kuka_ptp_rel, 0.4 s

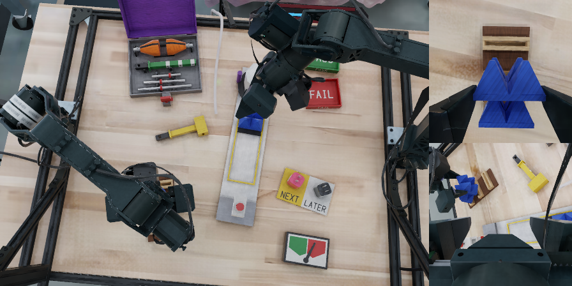R joints -15 103 100 -59 -29 -162, 31 -19 240, -37 53 -77, 79 -26 -56, 79. L joints -34 111 89 -74 -5 -137, -178 169 99, 14 3 -99, 21 -98 0, 64. Camera -258 27 964, 26 2 -97, 8 -100 0

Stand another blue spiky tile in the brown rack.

R: GRIP(79.7)
L: PTP_REL {A1 0.62, A2 -0.78, A3 -2.48, A4 2.11, A5 0.53, A6 1.18}
L: GRIP(52.4)
